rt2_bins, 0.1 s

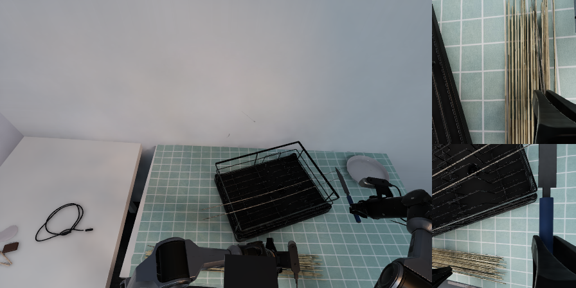R 290 -410 184, 31 23 -92, 4 -97 -23, 15. L 134 -156 46, 10 -46 -88, -99 0 -12, 4. Camera -50 53 925, 63 4 -77, 6 -100 0

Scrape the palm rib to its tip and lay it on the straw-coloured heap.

0 128 128 128 128 128 128 255 128 128 129 127 128 129 251
